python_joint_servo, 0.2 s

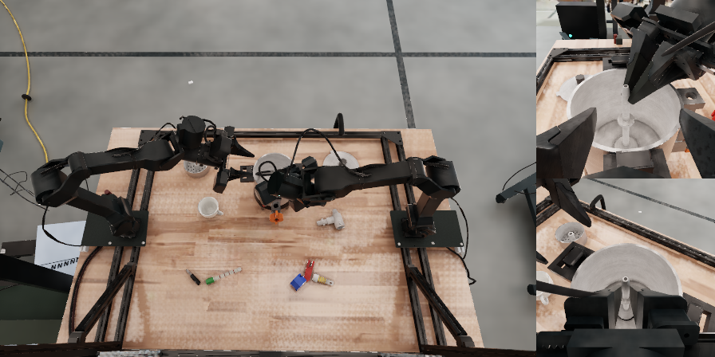R joints 0 102 83 -36 40 -135, 115 -19 198, 65 42 -63, 53 -85 -2, 8. L joints 35 78 49 6 31 12, 119 59 239, -6 -94 -35, -100 6 -1, 55. Camera -313 0 1017, 45 1 -89, 0 -100 -1
right.servo_j([0.008, 1.782, 1.442, -0.623, 0.696, -2.349])
right.gripper.move(0.008)
left.servo_j([0.616, 1.361, 0.859, 0.106, 0.534, 0.208])
left.gripper.move(0.055)

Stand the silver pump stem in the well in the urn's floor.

right.servo_j([0.007, 1.787, 1.419, -0.598, 0.693, -2.355])
right.gripper.move(0.000)
